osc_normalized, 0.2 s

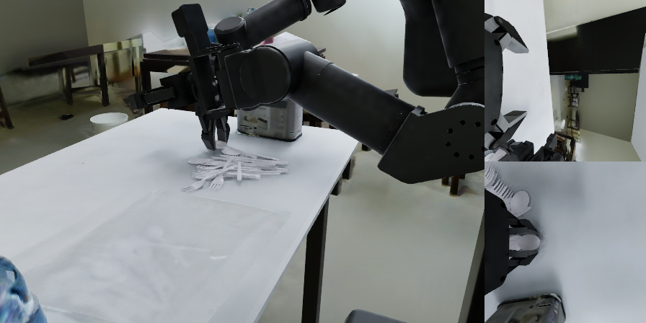R 470 -64 24, 0 -11 -99, -25 -96 10, 36. L 454 213 201, 94 -17 -30, -17 -99 1, 107. Camera -50 860 392, 40 -84 -37, -90 -44 0

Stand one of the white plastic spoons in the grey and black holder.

[0.014, -0.006, 0.075, -0.001, 0.000, -0.001, 0.56, 0.000, 0.000, 0.000, 0.000, 0.000, 0.000, -1.00]
